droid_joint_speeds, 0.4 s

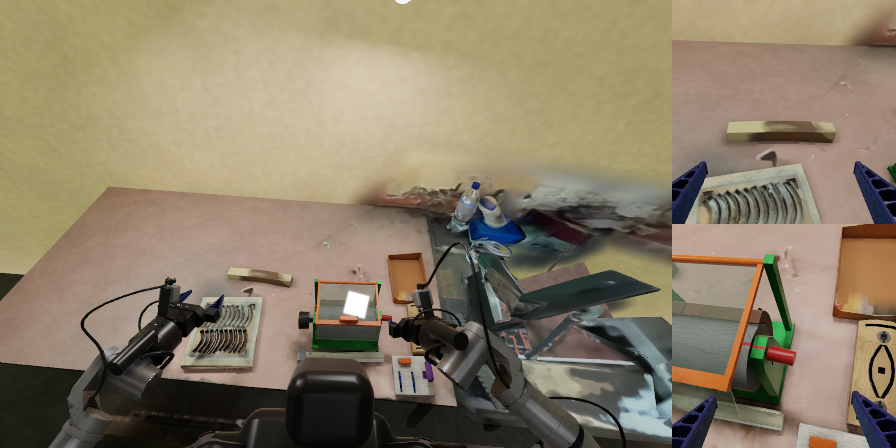R joints 67 -101 -119 -136 -112 68 -45, 340 -237 251, 68 24 -70, 21 -97 -12, 92. L joints 65 76 95 -137 101 35 67, 382 342 287, 92 -21 -34, -19 -98 10, 103. Camera -91 -22 1077, 70 -1 -71, 2 -100 3

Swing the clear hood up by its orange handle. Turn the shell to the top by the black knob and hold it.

[-0.18, -0.49, 0.00, 0.34, -0.22, 0.29, 0.28, 0.18, -0.01, 0.09, -0.34, 0.03, -0.36, -0.59, -0.24, 0.06]
